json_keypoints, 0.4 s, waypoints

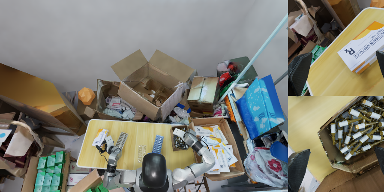R 267 -209 176, 6 14 -99, 87 -50 -1, 82. L 235 382 144, 46 81 -36, 66 -58 -48, 81. Camera -87 45 1249, 57 3 -82, 5 -100 0
{"right": {"points": [259.4, -225.0, 294.5, 222.7, -183.2, 176.4, 311.4, -234.1, 175.2]}, "left": {"points": [179.4, 284.7, 186.5, 268.3, 352.5, 119.7, 201.9, 411.6, 168.0]}}

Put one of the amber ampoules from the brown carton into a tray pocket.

{"right": {"points": [263.7, -227.7, 283.1, 247.3, -198.3, 165.6, 287.7, -222.3, 163.3]}, "left": {"points": [179.4, 284.6, 186.9, 268.7, 352.1, 120.0, 202.0, 411.8, 169.1]}}
